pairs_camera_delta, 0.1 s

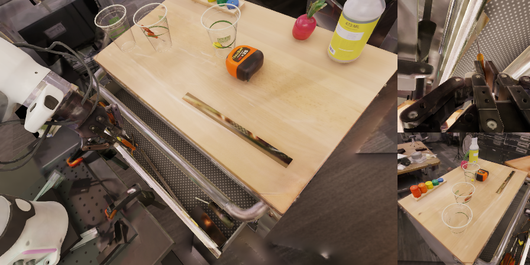R -184 27 572, 64 55 54, 47 -83 29, 11. Camera 451, -20 -46 -86

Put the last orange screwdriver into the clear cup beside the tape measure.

position x=+7 y=-3 z=+1 rotation rx=+2.1 ry=+1.5 rz=+0.0 grip=-11
